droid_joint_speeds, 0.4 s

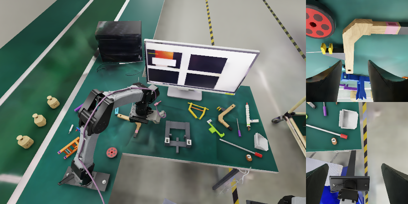R joints -10 85 111 -88 -5 -9, 271 -457 327, 48 1 -88, 0 -100 -1, 87. L joints -31 121 91 -64 -6 62, 340 275 55, 0 13 -99, -100 5 0, 42. Camera -141 80 869, 60 11 -79, 18 -98 0

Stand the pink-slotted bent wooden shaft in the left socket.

[0.00, 0.00, 0.00, 0.00, 0.00, 0.00, 0.00, 0.00, 0.02, 0.03, -0.01, 0.00, 0.04, 0.53]
